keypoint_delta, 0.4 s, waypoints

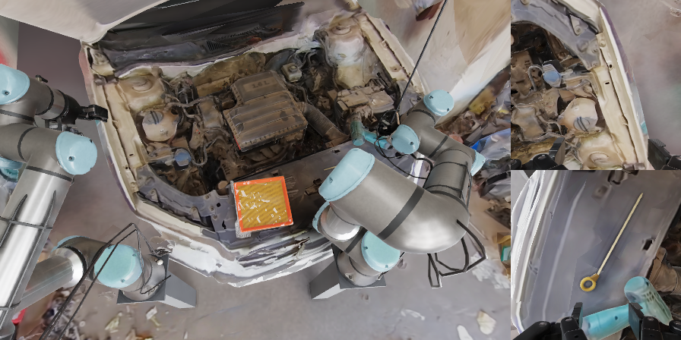R 499 867 636, -5 96 27, -71 -22 67, 53. L -492 629 543, -5 88 47, -99 0 -10, 87. Camera 1046, 0 86 51, 100 0 0

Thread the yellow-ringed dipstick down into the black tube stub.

R522629532478501475517507489
